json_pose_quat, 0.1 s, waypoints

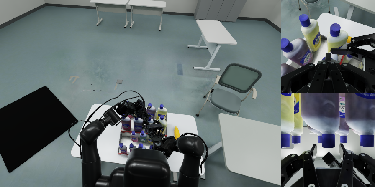R 460 -39 350, 92 19 -33, -21 98 0, 53. L 469 -35 373, 28 -65 -70, -92 -40 0, 0. Camera -42 8 1223, 65 4 -76, 9 -100 3
{"right": {"position": [0.460, -0.039, 0.350], "rotation": [0.574, -0.085, 0.812, 0.059], "gripper": 0.053}, "left": {"position": [0.469, -0.035, 0.373], "rotation": [0.211, 0.771, -0.506, 0.323], "gripper": 0.000}}

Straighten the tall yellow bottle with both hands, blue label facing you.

{"right": {"position": [0.454, -0.052, 0.366], "rotation": [0.571, -0.086, 0.815, 0.056], "gripper": 0.055}, "left": {"position": [0.471, -0.049, 0.392], "rotation": [0.210, 0.771, -0.508, 0.321]}}
